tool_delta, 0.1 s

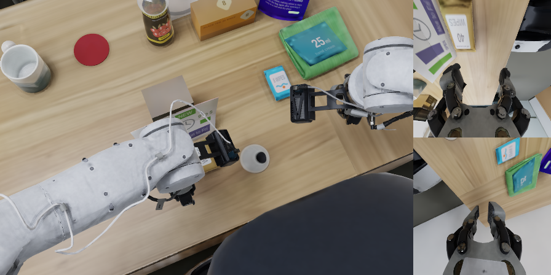R 273 834 302, 0 98 17, -1 -17 98, 20. L -56 901 153, 0 100 0, 39 0 -92, 79. Camera 1039, 0 96 27, 100 0 0

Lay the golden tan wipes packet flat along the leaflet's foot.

done
